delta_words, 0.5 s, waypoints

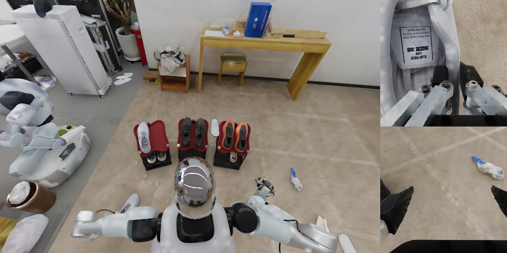R 590 1228 465, 58 47 66, 75 0 -66, 93. L -524 1501 255, 38 86 36, 86 -19 -47, 13. Camera 1557, 0 77 64, 100 0 0

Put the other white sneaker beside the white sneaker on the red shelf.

R right 0 open 1 L left 2 up 75 away 1 close 13
